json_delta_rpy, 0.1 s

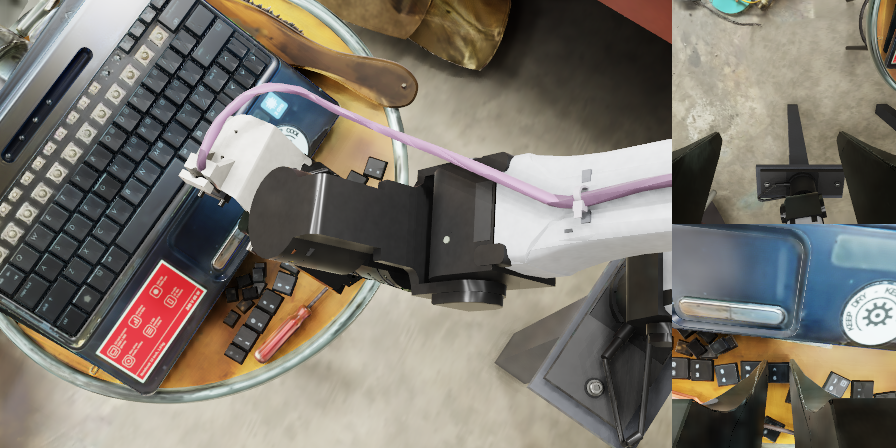R 272 -104 22, 64 9 -76, 16 -99 2, 15. L 279 279 305, 47 0 -88, 0 -100 0, 87. Camera 150 4 757, 13 -18 -98, -81 -58 0

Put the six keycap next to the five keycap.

{"right": {"grip": 0.15}}
